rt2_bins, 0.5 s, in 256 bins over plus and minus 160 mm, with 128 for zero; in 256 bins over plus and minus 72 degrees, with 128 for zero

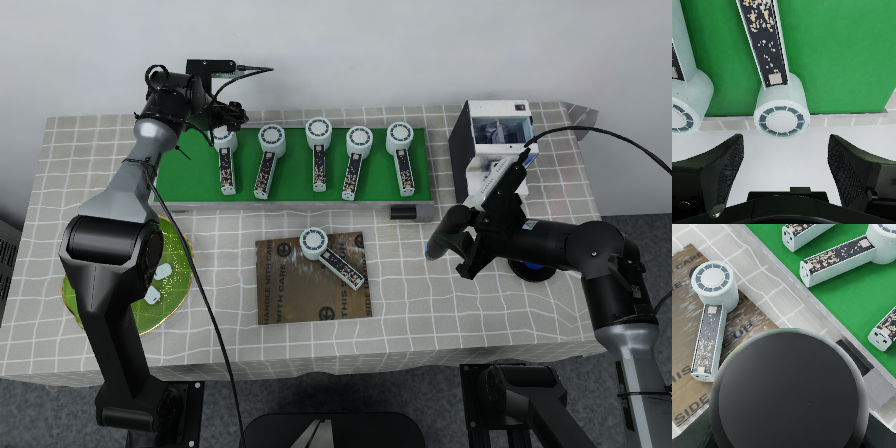R 229 -189 242, 45 54 -71, 77 -64 0, 37. L 521 207 129, 42 -3 -91, 7 100 0, 72. Camera -9 7 857, 38 -3 -92, -5 -100 1

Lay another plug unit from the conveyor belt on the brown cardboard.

0 128 128 128 128 128 128 255 128 129 107 128 128 128 67
